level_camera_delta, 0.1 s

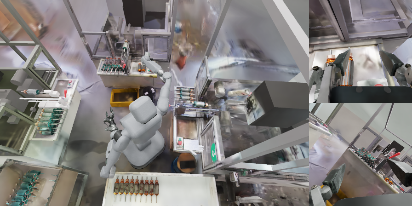R -503 1443 760, -36 -12 93, 66 -73 16, 88. L -71 1384 1465, 10 65 75, 99 3 -16, 62. Camera 1852, 0 86 50, 100 0 0

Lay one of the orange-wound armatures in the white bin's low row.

R500500500500500500500 L473512478493495506501
